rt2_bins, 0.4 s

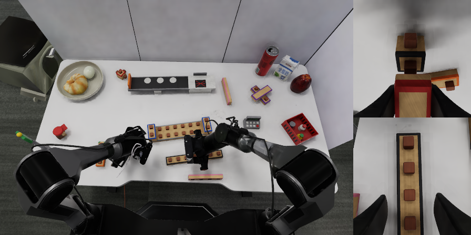R 218 -32 52, -8 48 -87, 98 17 1, 44. L 224 235 71, 13 48 -87, -96 27 1, 31. Camera 2 0 859, 42 3 -91, 4 -100 -1

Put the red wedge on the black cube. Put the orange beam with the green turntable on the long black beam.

0 128 128 128 128 128 128 139 128 128 128 128 128 128 255
